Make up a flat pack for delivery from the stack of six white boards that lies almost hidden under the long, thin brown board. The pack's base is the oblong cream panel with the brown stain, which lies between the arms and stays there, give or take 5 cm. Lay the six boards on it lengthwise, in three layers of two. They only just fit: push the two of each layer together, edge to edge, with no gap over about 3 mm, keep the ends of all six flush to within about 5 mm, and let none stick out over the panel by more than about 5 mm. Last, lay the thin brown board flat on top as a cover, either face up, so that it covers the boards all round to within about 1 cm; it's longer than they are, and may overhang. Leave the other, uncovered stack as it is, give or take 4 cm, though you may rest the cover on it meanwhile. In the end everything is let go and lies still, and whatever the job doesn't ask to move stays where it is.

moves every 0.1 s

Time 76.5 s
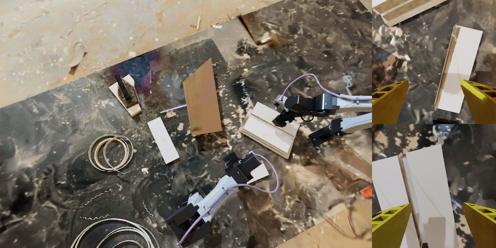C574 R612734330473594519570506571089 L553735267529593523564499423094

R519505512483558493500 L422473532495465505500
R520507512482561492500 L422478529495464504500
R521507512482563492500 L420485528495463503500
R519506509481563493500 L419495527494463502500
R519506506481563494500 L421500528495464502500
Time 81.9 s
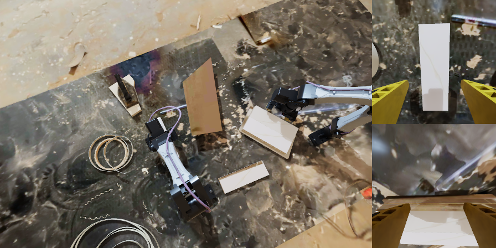C574 R613742334499600501585502448094 L461737299486595528589500546094

R496468482503480501500
R489476465505466502500
R478487446508451502500
R471492441510444503500
R465493442512441506500
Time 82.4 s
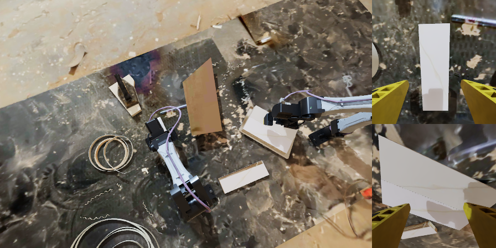C574 R605734314492600502600509496094 L461737299486595528589500546094

R460496445513439507500
R459499446514439507500
R456498446514438508500
R455497445514437509500
R453496445513436510500
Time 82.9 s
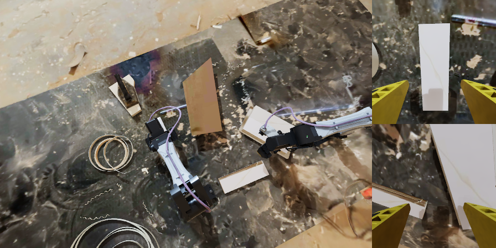C574 R590734285480598501572514569094 L461737299486595528589500546094

R453497444513436510500
R453497443513435510500
R455498443513436510500
R457498443513437510500
R465499451512443508500
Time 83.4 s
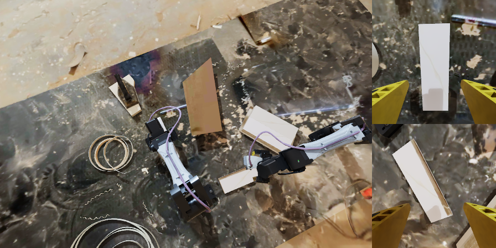C574 R573734259469595492501509600094 L461737299486595528589500546094

R472501459511450506500
R485509477509465503500
R493515490506477501500
R500514500505487499500
R499510502503493499500
